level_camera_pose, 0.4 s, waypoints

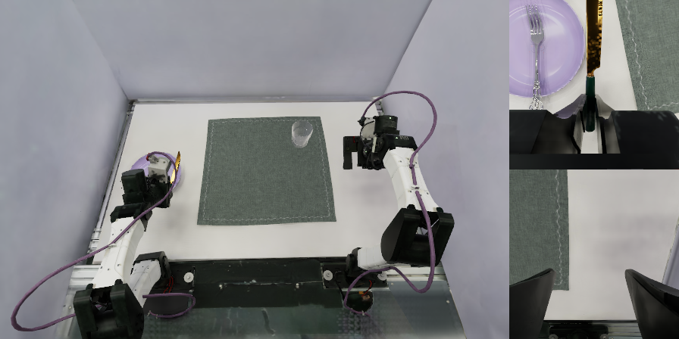R 353 797 493, -1 87 49, 100 0 3, 91. L -291 860 412, 17 67 72, 98 -3 -21, 13. Camera 957, 0 86 51, 100 0 0
R588699373499587549600500503091 L427715353517567572598497479013

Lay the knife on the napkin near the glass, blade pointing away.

L468717360513576564599491490000
